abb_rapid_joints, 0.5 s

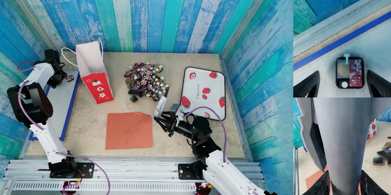R joints 25 44 12 26 -37 9, 210 -97 194, 47 88 -9, 85 -48 -22, 32. L joints 13 125 101 -46 -24 -44, 467 487 65, 20 46 -87, 89 -46 -4, 57. Camera -45 -38 839, 47 -1 -88, 1 -100 2
T_ROB_R: MoveAbsJ [24.9,44.3,11.5,26.3,-36.5,8.9], vmax, fine, tool0;
T_ROB_R: g_MoveTo 32.2;
T_ROB_L: MoveAbsJ [13.4,125.1,101.3,-46.5,-23.5,-44.0], vmax, fine, tool0;
T_ROB_L: g_MoveTo 57.5;

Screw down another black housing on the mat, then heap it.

T_ROB_R: g_MoveTo 0.0;
T_ROB_L: MoveAbsJ [13.1,126.1,98.8,-41.9,-23.9,-44.7], vmax, fine, tool0;
T_ROB_L: g_MoveTo 58.1;
